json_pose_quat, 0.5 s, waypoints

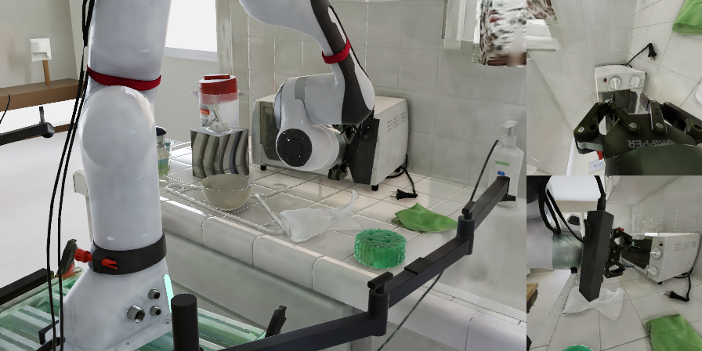R 589 -139 145, 96 8 -26, -26 1 -97, 60. Camera -646 -658 529, 81 50 -32, 52 -85 -1
{"arm": {"position": [0.589, -0.139, 0.145], "rotation": [0.454, -0.576, 0.545, -0.406], "gripper": 0.060}}

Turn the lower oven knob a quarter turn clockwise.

{"arm": {"position": [0.590, -0.140, 0.146], "rotation": [0.455, -0.575, 0.545, -0.407]}}
